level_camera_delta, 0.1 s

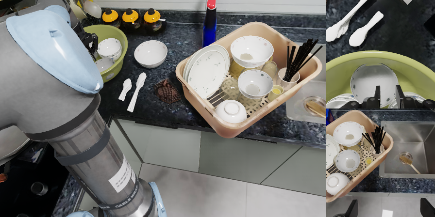R 364 333 245, 9 87 49, 98 0 -18, 88. L -362 606 622, 5 100 3, -83 6 -56, 25. Camera 761, -10 85 52, 99 12 0

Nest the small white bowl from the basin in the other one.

L464515512500501500499
